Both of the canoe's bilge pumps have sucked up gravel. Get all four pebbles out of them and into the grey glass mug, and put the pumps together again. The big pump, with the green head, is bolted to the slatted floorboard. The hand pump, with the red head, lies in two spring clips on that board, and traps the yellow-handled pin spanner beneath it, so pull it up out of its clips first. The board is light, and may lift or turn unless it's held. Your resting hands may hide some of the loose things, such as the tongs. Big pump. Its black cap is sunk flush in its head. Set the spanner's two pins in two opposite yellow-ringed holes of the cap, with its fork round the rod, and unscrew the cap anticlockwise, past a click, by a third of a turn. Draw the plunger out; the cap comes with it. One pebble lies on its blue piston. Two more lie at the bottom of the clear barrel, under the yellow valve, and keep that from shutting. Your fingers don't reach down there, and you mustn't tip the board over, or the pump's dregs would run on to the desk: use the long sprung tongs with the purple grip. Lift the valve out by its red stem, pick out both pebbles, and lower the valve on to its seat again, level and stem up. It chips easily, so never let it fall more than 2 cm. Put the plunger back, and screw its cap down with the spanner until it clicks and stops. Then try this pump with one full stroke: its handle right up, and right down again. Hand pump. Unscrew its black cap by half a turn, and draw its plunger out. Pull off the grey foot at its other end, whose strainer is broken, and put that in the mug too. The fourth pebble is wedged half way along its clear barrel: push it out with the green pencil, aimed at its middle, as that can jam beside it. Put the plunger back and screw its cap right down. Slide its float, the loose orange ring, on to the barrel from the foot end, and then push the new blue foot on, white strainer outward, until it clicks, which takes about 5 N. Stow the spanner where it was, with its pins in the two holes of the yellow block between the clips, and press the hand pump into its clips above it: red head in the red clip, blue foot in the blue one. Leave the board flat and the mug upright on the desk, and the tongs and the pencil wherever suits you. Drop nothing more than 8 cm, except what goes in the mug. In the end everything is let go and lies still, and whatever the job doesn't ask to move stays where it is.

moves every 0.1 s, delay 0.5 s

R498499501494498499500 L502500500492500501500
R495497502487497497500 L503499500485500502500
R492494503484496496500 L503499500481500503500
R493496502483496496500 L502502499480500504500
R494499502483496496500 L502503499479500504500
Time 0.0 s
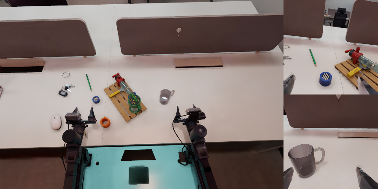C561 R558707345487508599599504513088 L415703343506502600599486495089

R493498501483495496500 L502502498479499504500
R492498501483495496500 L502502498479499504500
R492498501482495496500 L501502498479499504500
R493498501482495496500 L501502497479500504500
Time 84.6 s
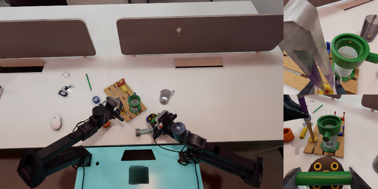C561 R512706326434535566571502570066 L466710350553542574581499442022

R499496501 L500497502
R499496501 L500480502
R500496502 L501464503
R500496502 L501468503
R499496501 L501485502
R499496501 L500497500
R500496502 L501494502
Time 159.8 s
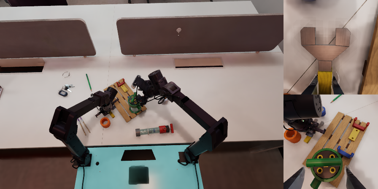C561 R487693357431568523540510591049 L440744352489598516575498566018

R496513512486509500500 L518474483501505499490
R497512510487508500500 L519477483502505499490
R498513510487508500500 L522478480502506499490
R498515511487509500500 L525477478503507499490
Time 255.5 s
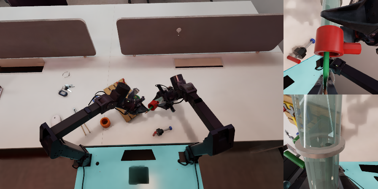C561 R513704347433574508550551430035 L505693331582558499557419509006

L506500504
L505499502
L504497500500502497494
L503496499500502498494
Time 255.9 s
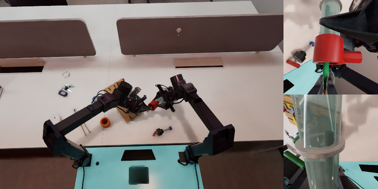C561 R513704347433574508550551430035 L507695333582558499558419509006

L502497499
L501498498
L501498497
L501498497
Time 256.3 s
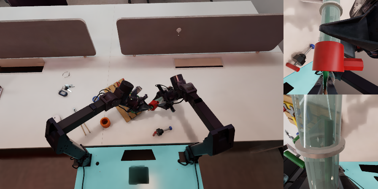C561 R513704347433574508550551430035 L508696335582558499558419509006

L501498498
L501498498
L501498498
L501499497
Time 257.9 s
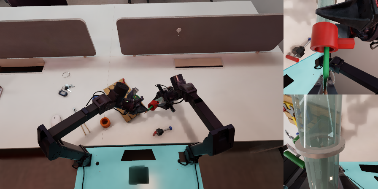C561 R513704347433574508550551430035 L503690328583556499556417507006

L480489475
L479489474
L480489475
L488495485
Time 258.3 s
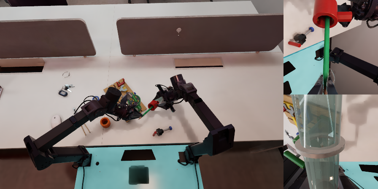C561 R513704347433574508550551430035 L496684318583556499556417507006

L495500495
L488511502505499502494
L477520505511499503494
L475521506513500503494
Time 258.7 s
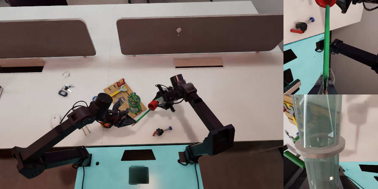C561 R513704347433574508550551430035 L489678308583555499555417506006

L475521507514500503494
L473523507515500504495
L475521507514500504494
L475522508514500506494
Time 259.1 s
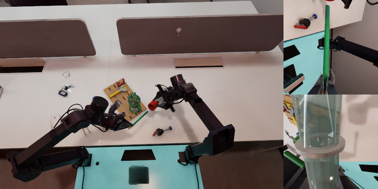C561 R513704347433574508550551430035 L484679306582557501557418504006

L473523510514499507494
L474521510513498507494
L474521511513498507495
L473522513513497508494
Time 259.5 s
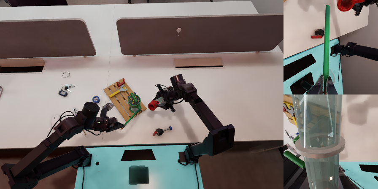C561 R513704347433574508550551430035 L473688309579560514561421490006

L476520511511497508494
L476520512511496509494
L473521515511495510494
L477518513510496509494
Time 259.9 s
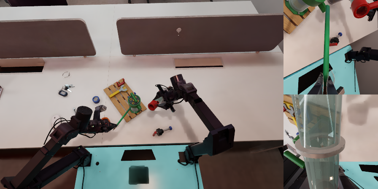C561 R513704347433574508550551430035 L464694312574562525567428481006

L478519513510498510494
L476521515511497510495
L477519516510497510494
L479519517510499510494
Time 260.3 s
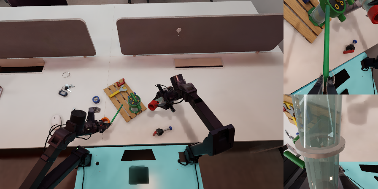C561 R513704347433574508550551430035 L452703317564565541577440476006

L478521519511501511495
L479521517511502511494
L482521517510504511494
L483523519510505512495
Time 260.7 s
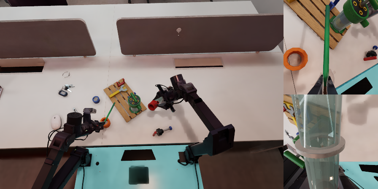C561 R513704347433574508550551430035 L444709321554568550584452475006

L484523519509505512494
L485523520509506512495
L483524521509506513494
L484522519508506512495
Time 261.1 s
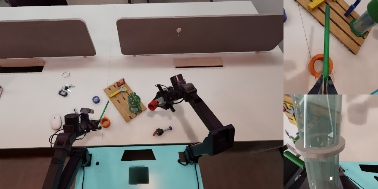C561 R513704347433574508550551430035 L434718327543569558590467472006

L487523517507505510494
L490526514506504509495
L494525509505502505495
L497521506504501503494
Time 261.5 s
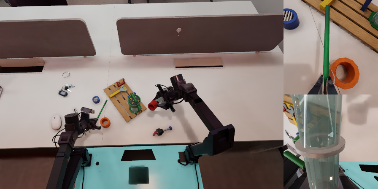C561 R513704347433574508550551430035 L427728333535570562592484466006

L499510505503501501494
L500502503
L500499502501500500521
L501500500501500500521
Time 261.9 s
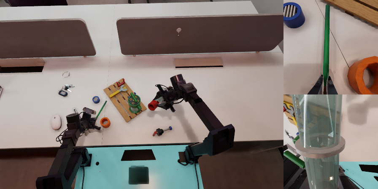C561 R513704347433574508550551430035 L422740338530572563592497460006

L501500500501500500515
hold
hold
hold
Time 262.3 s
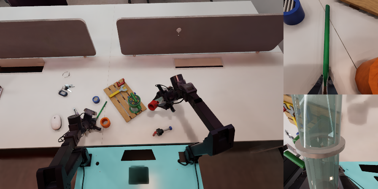C561 R513704347433574508550551430035 L422742339529571564592499460008

hold
L500487500
L500473500
L511465496501505499538
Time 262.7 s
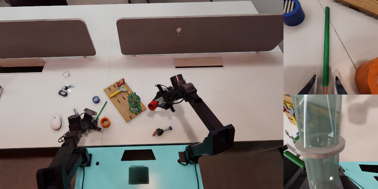C561 R513704347433574508550551430035 L422742339529570565591500459025

L523467490501509499538
L531475487501512498524
L533481488502512498506
L530486490503511499500
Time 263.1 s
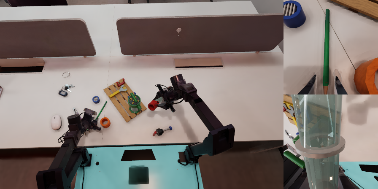C561 R513704347433574508550551430035 L422739340529569566591500460025

L530487491504511499500
L532486491505511498500
L532486493505511498500
L533487494505510497500
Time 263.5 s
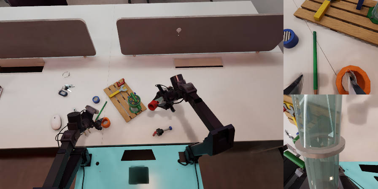C561 R513704347433574508550551430035 L431726338538566565586502448063

L535489494506510496500
L536490493506510495500
L522494496504505497500
L522496496503504496500
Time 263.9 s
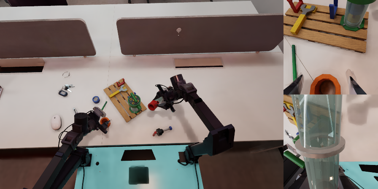C561 R513704347433574508550551430035 L446721333551561560574503433063

L529499494503506496500
L538498492504509494500
L524497497504505495500
L523497497504504495500
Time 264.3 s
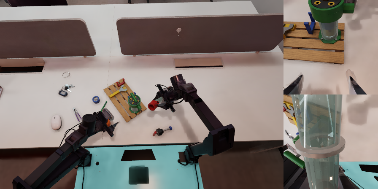C561 R513704347433574508550551430035 L458719331561556556565505424063

L530499495504506495500
L538500492504509493500
L524497497504505494500
L524495497504504494500
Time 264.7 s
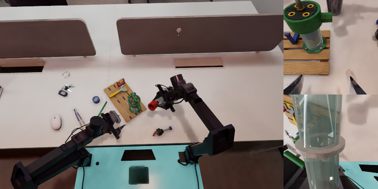C561 R513704347433574508550551430035 L469719328568552551558504419063

L531498494504505494500
L538499491504507493500
L525495497503504493500
L525493498503503492500
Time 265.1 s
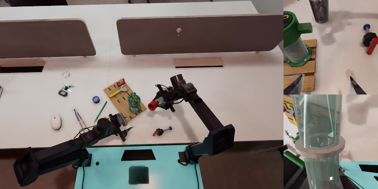C561 R513704347433574508550551430035 L480720325575547546550505414063

L532496495503504492500
L538498492503505491500
L540496492503504490500
L539497493502503490500
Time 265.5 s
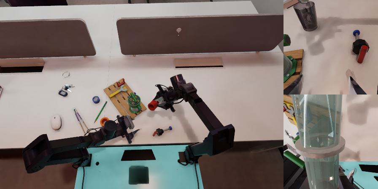C561 R513704347433574508550551430035 L492722322582540541543505410063

L535497493502502490500
L523496496501501492500
L519495498501500493500
L519497498501500494500
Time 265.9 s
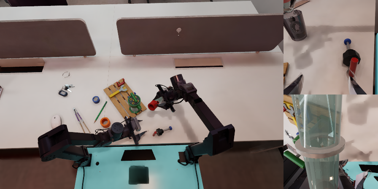C561 R513704347433574508550551430035 L502724320586534538539504408063

L518499497500500495500
L515498497500500496500
L512497498501500496500
L510498499501500497500
